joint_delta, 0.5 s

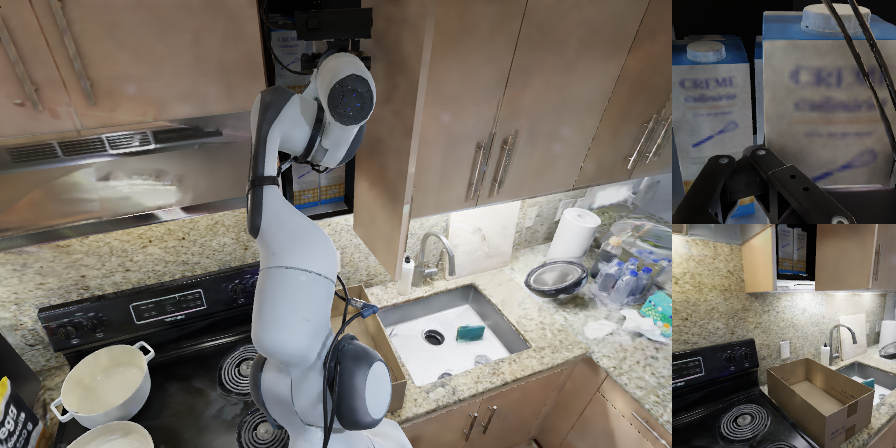R joints -85 -31 54 -77 57 147 156, 618 5 1033, 100 -8 0, -8 -100 1, 67. Camera -253 157 1198, 81 -15 -57, -18 -98 -1

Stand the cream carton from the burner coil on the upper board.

R215529751681496498556462
